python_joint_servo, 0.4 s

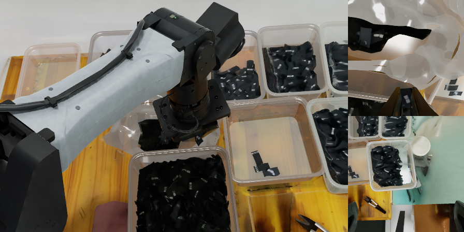R joints -12 77 98 -84 -7 -12, 276 -303 299, 46 3 -89, 3 -100 -1, 98. L joints -35 117 100 -68 0 -57, 340 31 93, 7 -5 -100, 38 -92 7, 12. Camera -3 -1 703, 52 10 -85, 6 -100 -8
right.servo_j([-0.212, 1.350, 1.712, -1.470, -0.125, -0.213])
right.gripper.move(0.098)
left.servo_j([-0.603, 2.047, 1.750, -1.190, -0.005, -0.998])
left.gripper.move(0.012)

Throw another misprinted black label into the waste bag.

left.servo_j([-0.471, 1.968, 1.631, -1.056, -0.001, -0.819])
left.gripper.move(0.007)
